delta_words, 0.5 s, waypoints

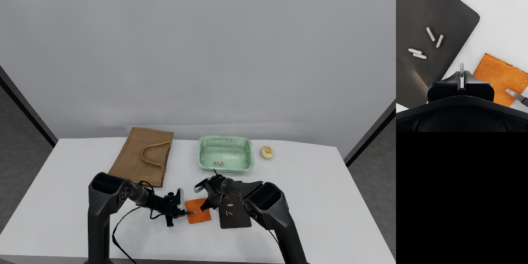R 57 944 400, 1 100 2, -81 2 -58, 4. L -91 951 373, 61 79 6, -6 -2 100, 13. Camera 989, -1 74 67, 100 2 0

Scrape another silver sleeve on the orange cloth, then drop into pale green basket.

R left 31 down 1 away 3 tipaway 2 cw 67 tipleft 1 close 4 L right 0 close 13
